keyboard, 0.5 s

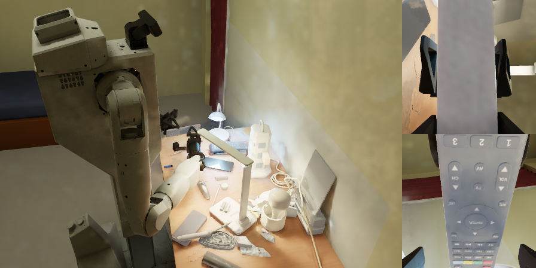R -47 993 1457, -14 -19 97, 8 -98 -18, 71. L -122 981 1467, 80 18 -57, 8 -98 -19, 45. Camera 1141, 0 56 83, 100 0 0

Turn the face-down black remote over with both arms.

R> a1 r4 w14 x1 L> x15
